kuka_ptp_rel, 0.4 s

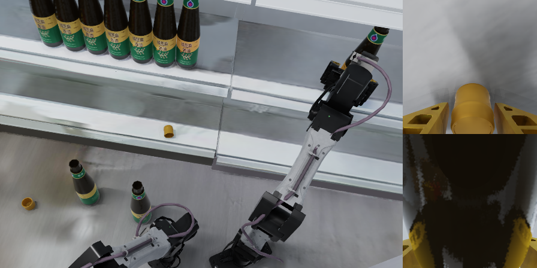R joints -57 85 103 -29 0 0, 248 -603 483, 55 -82 -19, -83 -56 0, 74. L joints -70 94 49 -46 1 -102, 83 -6 26, -1 1 -100, 52 -85 -2, 39. Camera -130 81 1108, 46 -30 -84, -41 -91 10

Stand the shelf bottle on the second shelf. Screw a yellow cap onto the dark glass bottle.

R: PTP_REL {A1 0.06, A2 0.00, A3 0.01, A4 0.01, A5 0.00, A6 -0.04}
R: GRIP(17.9)
L: GRIP(0.0)
